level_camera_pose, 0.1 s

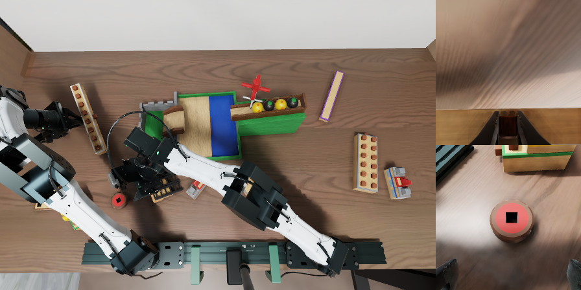R -277 738 134, -65 65 -40, -51 0 86, 77. L -477 732 354, 39 85 35, -41 -18 90, 13. Camera 806, -2 94 34, 100 2 0
R431684283435565460449500586077 L381683339539585535459482590013

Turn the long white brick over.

L378667345533580549473458587000
